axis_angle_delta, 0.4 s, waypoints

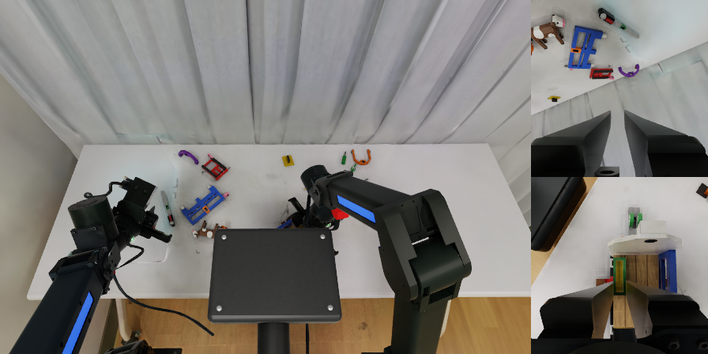R 298 -75 85, -15 27 -95, 84 55 2, 14. L 324 288 210, 75 -9 -65, 33 91 26, 14. Camera 21 13 852, 52 1 -85, 2 -100 0

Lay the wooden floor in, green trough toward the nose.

right position: 0.2 -0.2 -1.2; rotation: -0.99 -0.11 -0.12 1.1; gripper: 0.0
left position: 0.0 0.0 0.0; rotation: -0.35 -0.76 0.55 0.1; gripper: 1.4
